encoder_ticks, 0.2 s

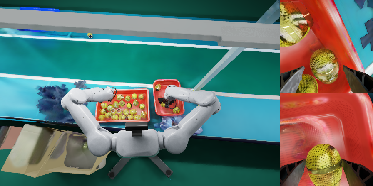R joints 20 -41 -62 -105 -19 -25 32, 321 -236 68, -7 12 -99, 18 98 10, 54. L joints -16 -55 65 -99 62 -33 -32, 416 310 59, 21 32 -92, 54 75 39, 63. Camera -14 -18 1310, 34 0 -94, -3 -100 -1
2277,1576,1340,854,1833,1761,2413,54,1861,1420,2792,923,2753,1668,1686,63

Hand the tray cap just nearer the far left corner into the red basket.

2219,1551,1348,888,1816,1780,2383,25,1908,1409,2792,969,2772,1686,1705,62
